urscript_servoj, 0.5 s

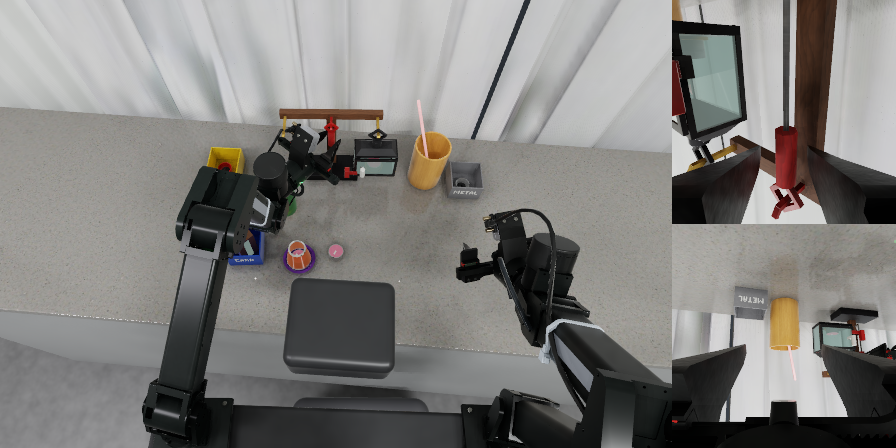R joints -11 72 19 13 -20 -14, 315 -257 184, 75 17 -64, -22 98 0, 72. L joints -13 153 82 71 28 1, 581 37 151, 76 -65 0, 65 76 0, 36. Camera -17 17 920, 45 1 -89, 2 -100 0
servoj([-0.1864, 1.2563, 0.3381, 0.2261, -0.3433, -0.2461]) # right
rq_move(39) # right
servoj([-0.2267, 2.6749, 1.4393, 1.2452, 0.4886, 0.0154]) # left
rq_move(147) # left

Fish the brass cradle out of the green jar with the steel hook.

rq_move(36) # right
servoj([-0.2277, 2.6762, 1.4426, 1.2415, 0.4779, 0.0153]) # left
rq_move(255) # left
